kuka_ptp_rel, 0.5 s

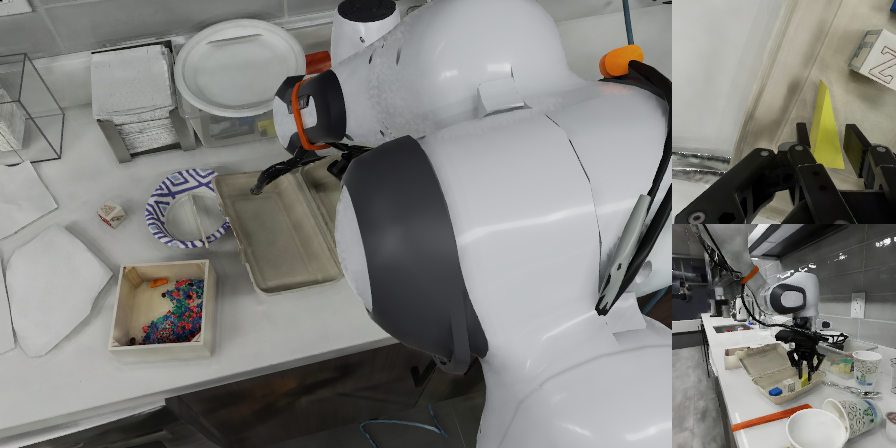R joints -8 18 -7 -123 1 140 -35, 545 -147 34, -3 -2 -100, -33 94 -1, 32. Camera 86 132 802, 45 -22 -86, -45 -89 0

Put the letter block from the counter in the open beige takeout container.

PTP_REL {A1 -0.10, A2 0.33, A3 0.10, A4 0.25, A5 0.24, A6 0.00, A7 -0.17}
